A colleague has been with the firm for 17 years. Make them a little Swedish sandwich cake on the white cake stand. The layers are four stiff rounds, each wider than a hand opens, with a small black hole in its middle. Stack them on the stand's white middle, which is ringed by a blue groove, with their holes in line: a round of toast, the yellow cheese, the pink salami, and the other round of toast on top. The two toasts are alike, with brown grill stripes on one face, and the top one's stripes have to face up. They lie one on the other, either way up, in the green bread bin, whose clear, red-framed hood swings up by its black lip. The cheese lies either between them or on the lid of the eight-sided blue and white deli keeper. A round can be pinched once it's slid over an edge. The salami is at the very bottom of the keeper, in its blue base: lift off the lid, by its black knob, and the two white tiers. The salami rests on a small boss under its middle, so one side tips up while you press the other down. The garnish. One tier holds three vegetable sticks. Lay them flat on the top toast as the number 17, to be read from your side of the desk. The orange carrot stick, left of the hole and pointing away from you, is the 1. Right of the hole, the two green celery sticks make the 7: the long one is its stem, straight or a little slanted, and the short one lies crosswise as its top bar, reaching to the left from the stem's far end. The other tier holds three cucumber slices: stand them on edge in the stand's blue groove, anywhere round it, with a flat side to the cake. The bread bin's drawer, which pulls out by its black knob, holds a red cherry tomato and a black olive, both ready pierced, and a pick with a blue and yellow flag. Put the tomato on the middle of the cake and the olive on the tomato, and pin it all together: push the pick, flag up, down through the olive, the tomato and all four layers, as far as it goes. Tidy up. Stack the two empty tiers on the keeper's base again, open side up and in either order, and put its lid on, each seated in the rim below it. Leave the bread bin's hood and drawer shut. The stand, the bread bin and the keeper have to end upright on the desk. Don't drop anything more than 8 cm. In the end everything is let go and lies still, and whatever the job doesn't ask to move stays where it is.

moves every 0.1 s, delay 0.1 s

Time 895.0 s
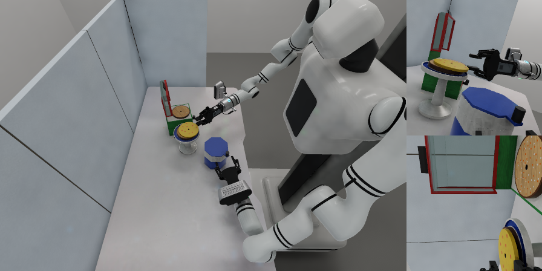C550 R494645390421507440505600505026e594601453 L524661351479519596592472526062e574607287

R495499496
R495499496
R496500497
R498500499
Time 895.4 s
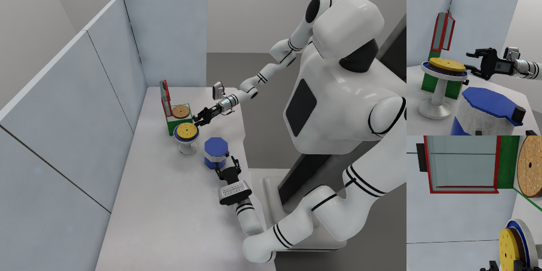C550 R492645389421507440505600505026e593601452 L524661351479519596592472526062e574607287

hold
hold
hold
R499499499
R499499498
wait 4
R504497503500501500473
R508495506500501499473
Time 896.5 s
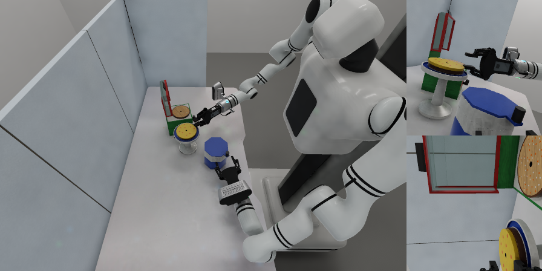C550 R492645388420506440505600504021e593601452 L524661351479519596592472526062e574607287

R507498507501502497485
R503501504502502497500
R501501500501502497500
R500502500501502497500
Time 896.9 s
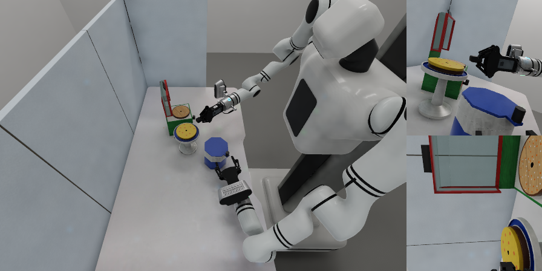C550 R493643389419509441508600505000e597600454 L524661351479519596592472526062e574607287

R497502495503505493500
R494502490504509489500
R494501485504511486500
R493503484504512484500
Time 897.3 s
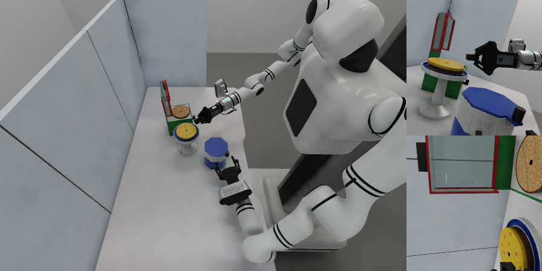C550 R491643386416521450519598509000e602602449 L524661351479519596592472526062e574607287

R493502483504512483500
R493502481504513483500
R492500481503513484500
R492498480503513485500e460508474
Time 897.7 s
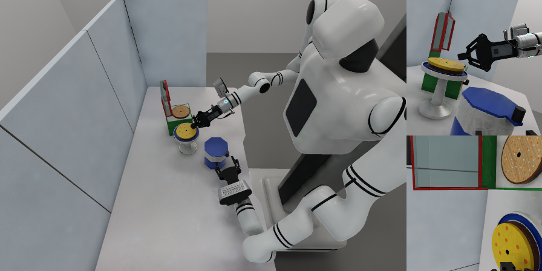C550 R488644380417544467544589511000e605609429 L524661351479519596592472526062e574607287

R490496481506511486500
R487493482509509488500
R488494480507509487500e415482488
R488493479507509487500
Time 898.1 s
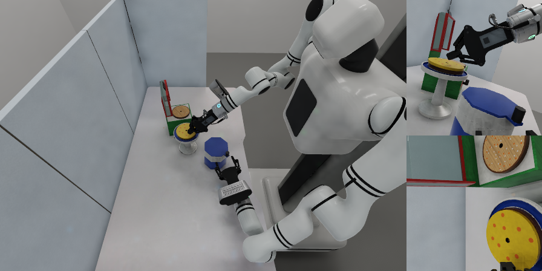C550 R485645373425565486565576505000e583609421 L524661351479519596592472526062e574607287

R490495483506507490500
R494498482504505492500e458474478
R497506490503503495500e475483491
R496507496
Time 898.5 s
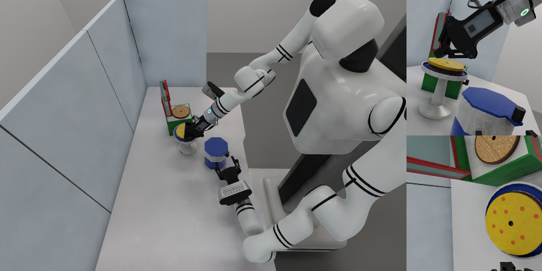C550 R482646367435576498576565501000e560600413 L524661351479519596592472526062e574607287

R498506501
R499506501
R500507502e490493510
R500507502e486490512
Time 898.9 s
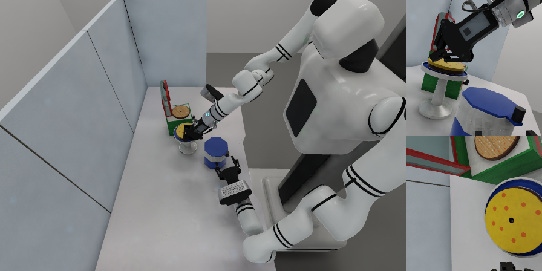C550 R482648366435576499576565502000e558598413 L524661351479519596592472526062e574607287

R496502505
R497502504
R499502504
R500502507e489490512
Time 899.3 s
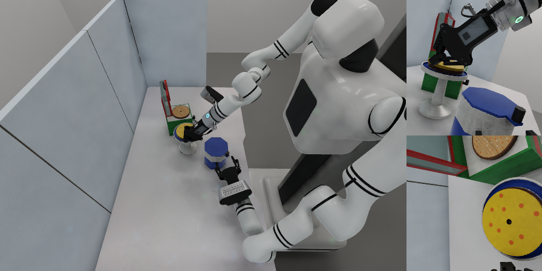C550 R481650367435576499576565502000e555596416 L524661351479519596592472526062e574607287

R500501508e486487515
R497498507
R498498503
hold
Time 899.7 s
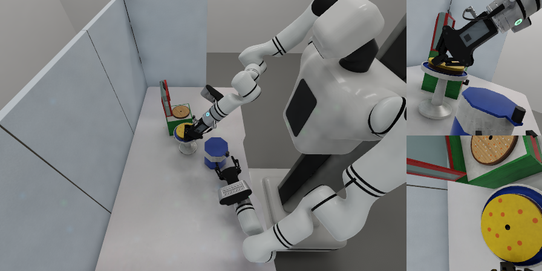C550 R481650369435576499576565502000e552593419 L524661351479519596592472526062e574607287

hold
hold
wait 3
R500498498 L503498488493499497468
R500497496 L506496476485498495468
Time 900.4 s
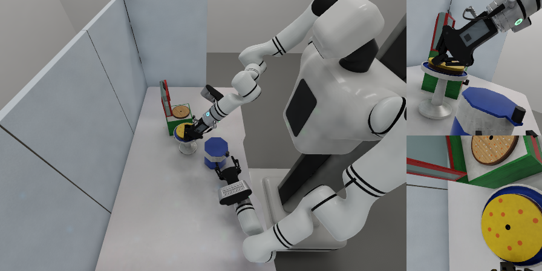C550 R481650369435576499576565502000e551593419 L524661350479521595592471527057e576607288

R500490496 L509491478482497496480e549513514
R500484497e487486501 L509489485482497495500
R502484498499498501500e487485508 L506486490483497495500
R503486502500496502500 L505486492483497495500
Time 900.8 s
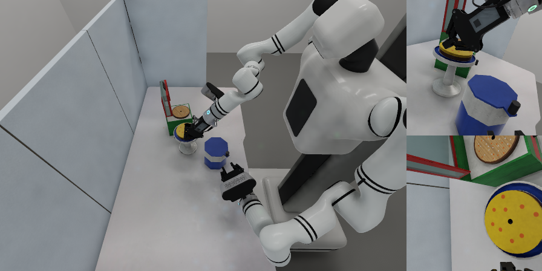C550 R482646367435576498576565502000e549591420 L526657342478546586588471538031e591611292

R511495507499492502500 L504486495482497495500e511500493
R517503509498489503500 L504488496482498495500e504498485
R521508514497487505500 L500490493481497496500
R524508514497485506500 L500492498481498495500
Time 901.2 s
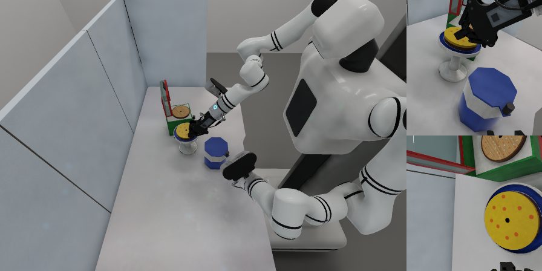C550 R488644368433573487572569511000e551590431 L528652340480568571583473549031e593611291

R525509516497485505500 L500492505482499495500e472496493
R525509516497484505500 L499493508482499496500e466493493
R525509516497484506500 L496496506481499496500
R526509517497484506500 L496496510481499496500
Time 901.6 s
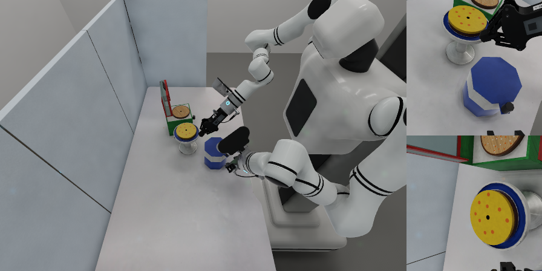C550 R498647372433566466562575524000e564589452 L529649342485586550578479559031e582609290

R526508516497484506500 L498496514482499495500e452483516
R526509516498484506500 L498496515483499495500e452479518
R527510515498484506500 L495496511482499496500
R529510515497483505500 L497496513482499495500
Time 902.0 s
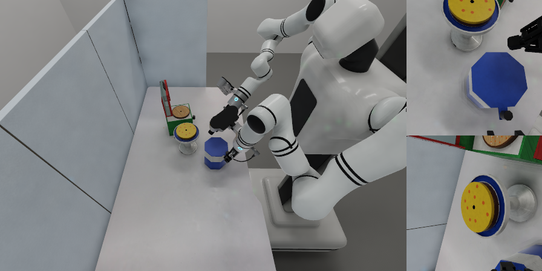C550 R509649376438558447547582533000e579584467 L528649347492596525574489566031e563603298

R526509514498485505500 L500496515484500495500
R522509512499488504500 L500496513486500496500e472471525
R519506507498490503500 L500497510489499497500e475472517
R511504505499494502500 L496497505494500499500
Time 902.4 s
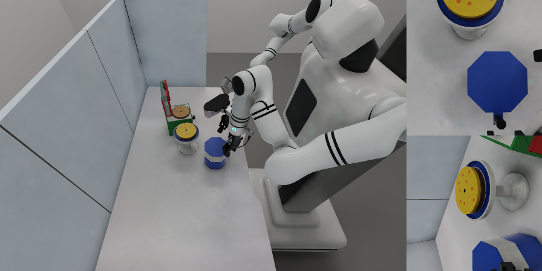C550 R519652380447552433534586539000e592581471 L529648352500600504572498569031e552593310

R509504504499495501500 L497498501
R509502502498495502500
R508503504499495502500 Le491491491
R508502502499496501500e503500500 Le489489489
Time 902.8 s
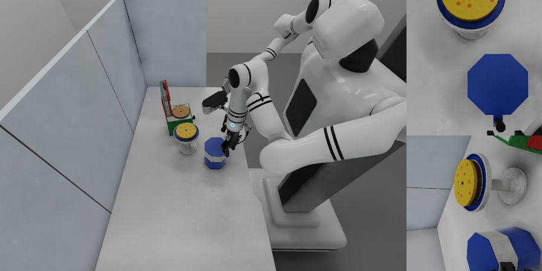C550 R523654382451549428528587540000e596582471 L528647353500600500572500569031e548589311

R505501502499497501500 L496498499
R506502502499497500500
R505502503500497501500 L502501500
R505501502499497501500 L502501500e489487489
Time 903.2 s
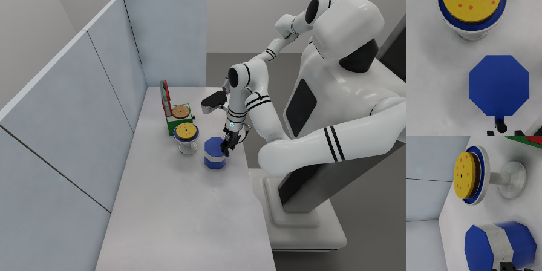C550 R525654383454548425525588541000e597582471 L527647352500600500572500569031e546587309

R504502502 Le487484487
R502501501 L497498498
hold
L502501500
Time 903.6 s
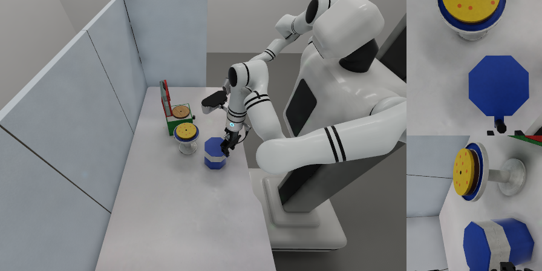C550 R527655383456547424524588540000e598582471 L527647352500600500572500569031e544584307

L502501500
hold
hold
hold
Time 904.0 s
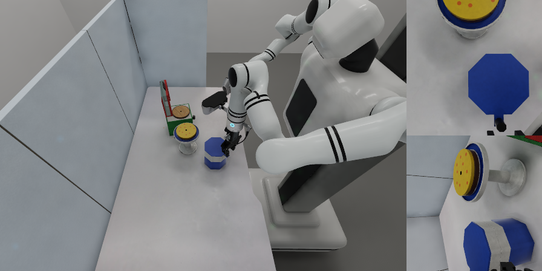C550 R526654383455547424524588540000e598582471 L528647352500600500572500569031e543584306

hold
hold
hold
R499500500501499501500 L498505502
L497509503
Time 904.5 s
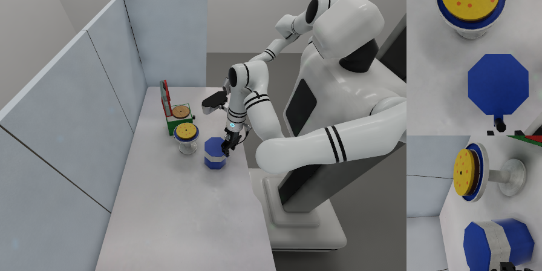C550 R526655383455547424524588541000e598582471 L527648352500600500572500569031e543583306

R499500501 L497510503
L500506502e494491496
L501505501e493490494
L497504500
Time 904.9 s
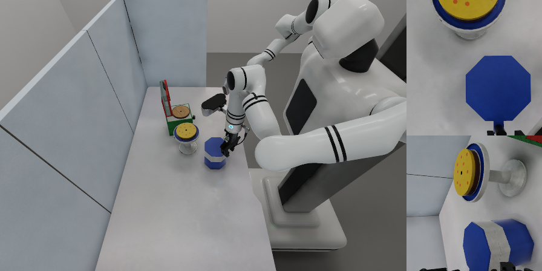C550 R526655383456547424523588541000e598582471 L527651354500600500572500569031e543582306

L498506499
L500504499
L501504499
L501506500e496494496
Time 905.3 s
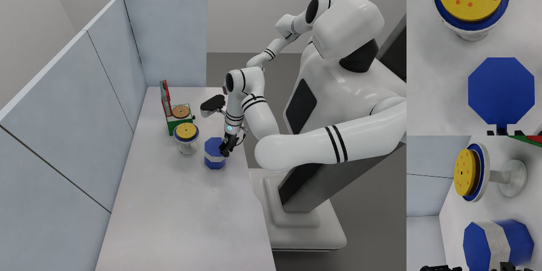C550 R526655383456547424523588541000e598582471 L526652353500600500572500569031e542581305

L501507500e496493496
L498502500
hold
hold
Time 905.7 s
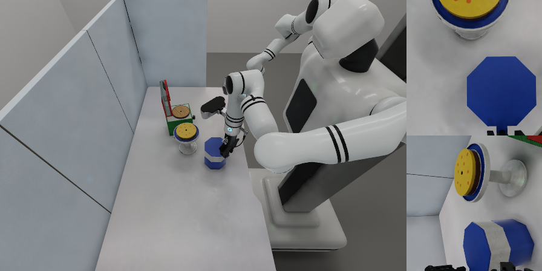C550 R526655383456547424523588541000e598582471 L527654354500600500572500569031e541580304

hold
L500500499500499500477
L500500500500499500477
L500500500500500500487
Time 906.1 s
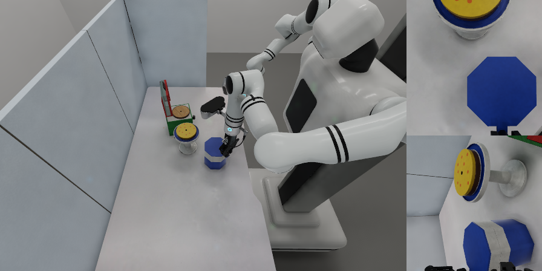C550 R526655383456547424523588541000e598582471 L526654354500600500572500570018e541580304

L500500500500500500495
L500500500500500500495
L500500500500500500495
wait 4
L500489499
L499477498
L496479493
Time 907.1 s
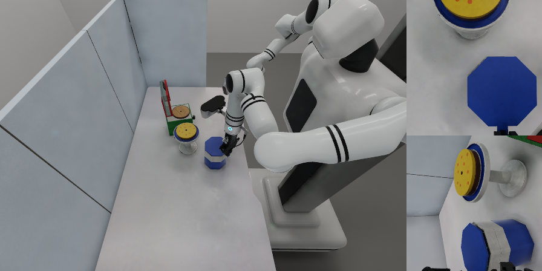C550 R526655383456547424523588541000e598582471 L527651353500600500572500570014e540579303

L495487487
L492495475
L490499467
L488500462
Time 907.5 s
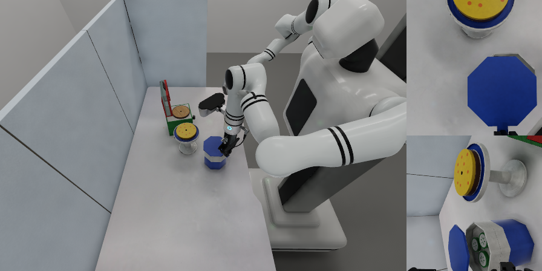C550 R526655383456547424523588541000e598582471 L525647347500600500572500569014e539577298

L493500477
L493504478
L491507473
L489509464
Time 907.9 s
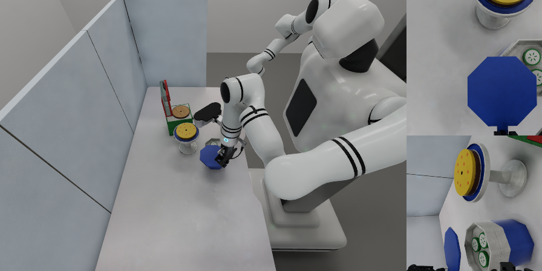C550 R526655383456547424523588541000e598582471 L521648334500600500572500569014e541578288

L493506477
L493509478
L491514475
L490518466
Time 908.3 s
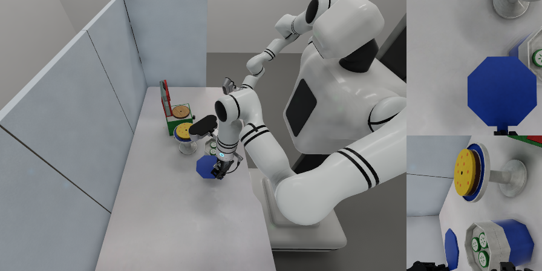C550 R526655383456547424523588541000e598582471 L518651326500600501573500569014e544579281

L494511478
L494512479
L492515475
L491519467
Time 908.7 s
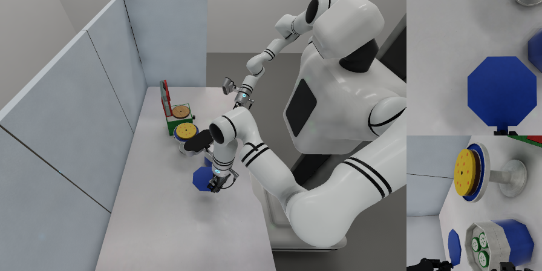C550 R526655383456547424523588541000e598582471 L515657316500600501573500569014e547580274

L494512479
L494512479
L491515475
L491518467
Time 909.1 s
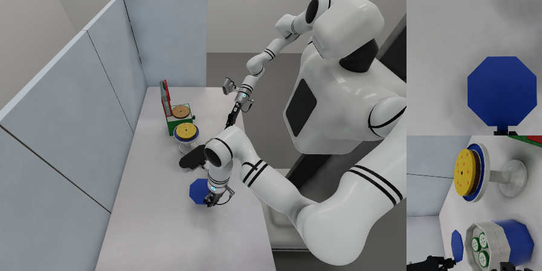C550 R526655383456547424523588541000e598582471 L512663306500600501573500569014e551581270

L494511479
L495512479
L492515477
L493515473
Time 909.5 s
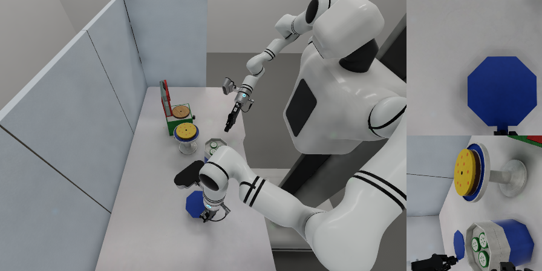C550 R526655383456547424523588541000e598582471 L509669296500600500573500569014e553581267

L494511480
L495510485
L495509488e502505503
L497508491
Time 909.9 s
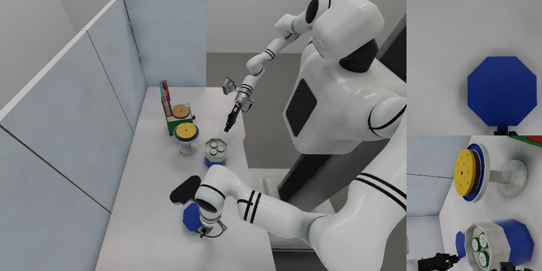C550 R526655383456547424523588541000e598582471 L507674288500600500572500569014e554582266

L500507495
L499506498
L499507500
L499507502
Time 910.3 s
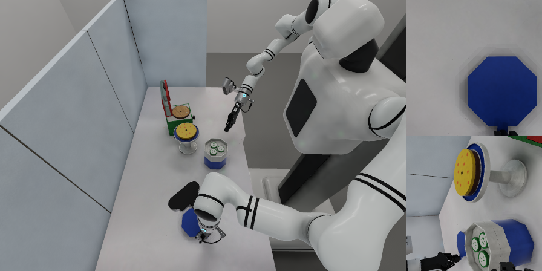C550 R526655383456547424523588541000e598582471 L506677285500600500572500570014e555583266

L500507501
L500507501
L500506501
L500503501
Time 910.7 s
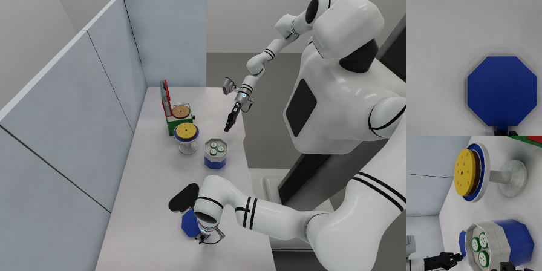C550 R526655383456547424523588541000e598582471 L506679285500600500572500570014e555584267

hold
hold
hold
L500501501500500500514
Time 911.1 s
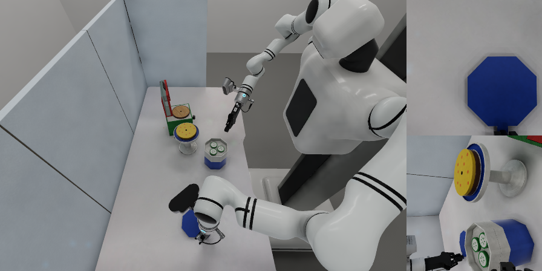C550 R526655383456547424523588541000e598582471 L506680285500600500572500570014e555584267

L500501501500500500510
L500500501500500500507
hold
hold
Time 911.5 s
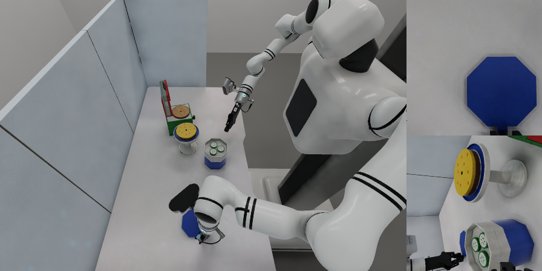C550 R526655383456547424523588541000e598582471 L506680286500600500572500570024e555584267

hold
L500488501
L500477501
L500477504
L502483508
L505485521
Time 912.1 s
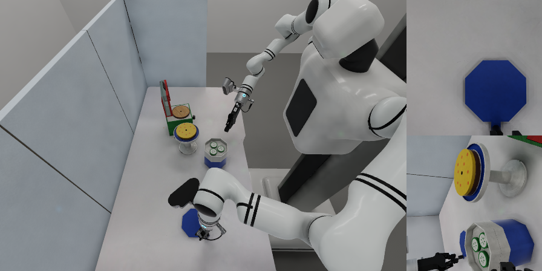C550 R526655383456547424523588541000e598582471 L507673288500600500571500570024e554582266

L506486529
L507488532
L508489532
L508488533
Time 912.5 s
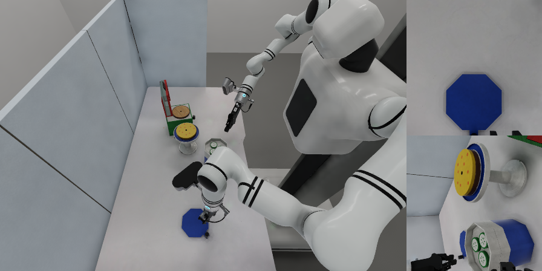C550 R526655383456547424523588541000e598582471 L509667299500600500571500571024e552582268

L508488534
L509488534
L509487534
L508487534
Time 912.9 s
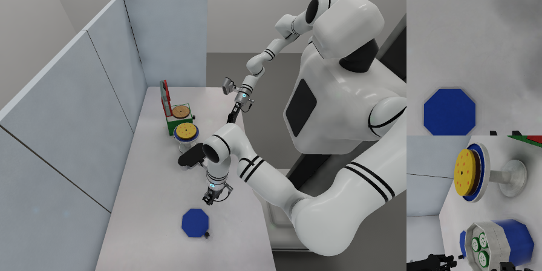C550 R526655383456547424523588541000e598582471 L512662312500600500571500571024e549582274

L508488534e492504525
L509488534e493504526
L510488535
L508488536
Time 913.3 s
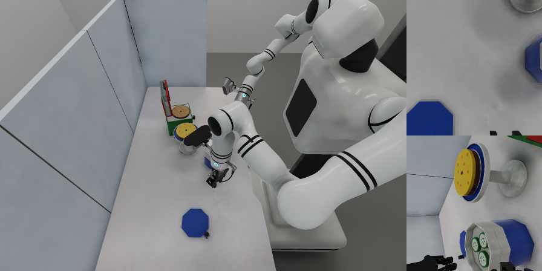C550 R526655383456547424523588541000e598582471 L515657325500600500571500570024e546583283

L508488536
L509489535
L509491535
L509494535
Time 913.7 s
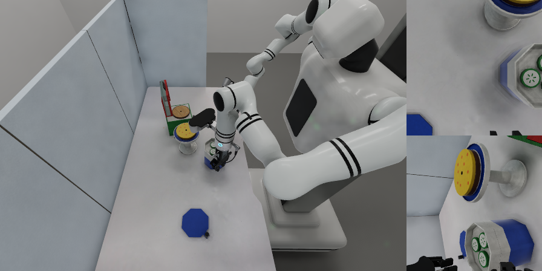C550 R526655383456547424523588541000e598582471 L518653339500600500571500570024e542582294

L509495535
L509498536
L509501536
L509502535
